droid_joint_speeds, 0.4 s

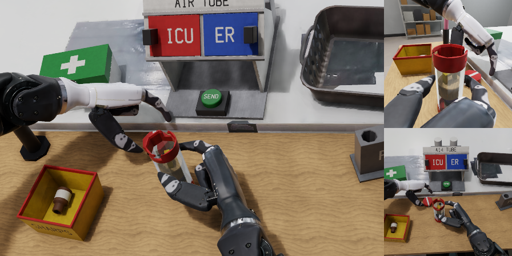R joints -19 -4 34 3 6 19 -13, 438 69 53, 23 96 -13, 97 -23 0, 41, tips 8 88 167, 8 148 177, -5 102 119, -25 104 120, -43 106 119. L joints -64 39 -82 29 -7 -6 -12, 514 128 16, -18 -39 -90, 90 -44 1, 61, tips -18 77 167, -18 157 176, -2 100 118, 18 103 120, 36 106 119. Camera 18 -210 693, 58 31 -76, 22 -95 -22

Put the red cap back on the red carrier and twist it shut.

[0.00, 0.00, 0.00, 0.00, 0.00, 0.00, 0.00, 1.00, 0.000, 0.000, 0.000, 0.000, 0.000, 0.000, 0.000, 0.000, 0.000, 0.000, 0.000, 0.000, 0.000, 0.000, 0.000, 0.03, -0.04, 0.00, 0.07, 0.01, -0.05, 0.02, 0.78, 0.001, 0.016, -0.002, 0.001, -0.028, 0.001, 0.000, 0.000, 0.000, 0.000, 0.000, 0.000, 0.000, 0.000, 0.000]
